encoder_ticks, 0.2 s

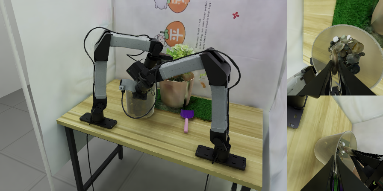R joints 87 99 73 -23 30 -39, 105 136 154, 53 55 -65, 68 18 71, 7. L joints -54 96 85 -94 -22 -69, 193 156 164, 15 41 -90, 24 -90 -37, 16. Camera -784 -325 676, 80 38 -47, 43 -90 0
3040,3174,2880,1786,2392,1605,7,1438,3139,3012,980,1800,1266,16

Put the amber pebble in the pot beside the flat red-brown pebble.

3040,3173,2880,1786,2392,1605,1,1441,3152,3148,976,1820,1224,11
